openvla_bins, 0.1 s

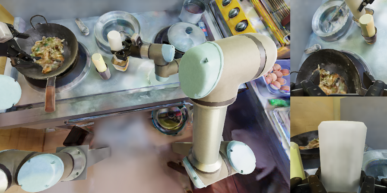R -163 -270 716, -90 -24 37, 37 -86 36, 63. L -435 -189 504, 11 -25 96, 38 90 19, 82. Camera 753, 4 -33 -94

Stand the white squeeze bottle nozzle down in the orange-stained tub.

128 128 131 128 128 128 70 128 128 128 128 128 128 238
